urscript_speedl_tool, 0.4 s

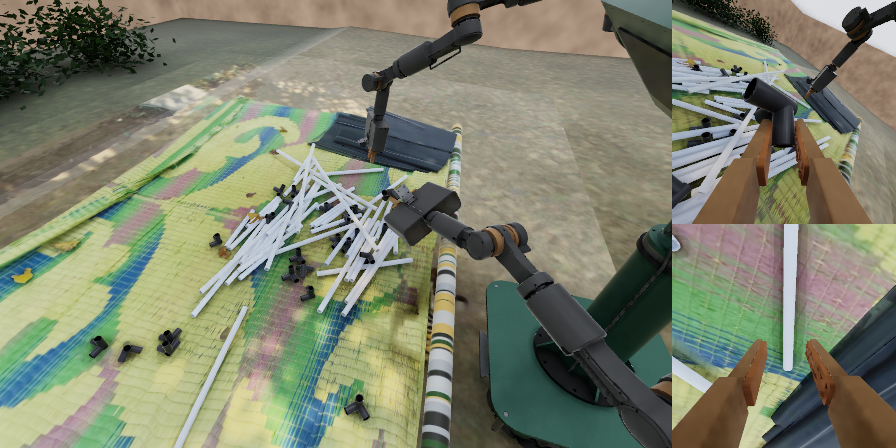R 132 604 1106, -9 100 -1, -14 0 99, 27. L 150 477 668, -36 27 89, 78 -44 45, 13. Camera 668, 0 64 77, 100 0 0

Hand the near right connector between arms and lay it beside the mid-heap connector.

speedl(in_tool([0.000, 0.000, 0.000, 0.00, 0.00, 0.00]), a=5) # right
rq_move(163) # right
speedl(in_tool([-0.130, -0.298, -0.104, 0.55, -0.66, 0.57]), a=5) # left
rq_move(226) # left
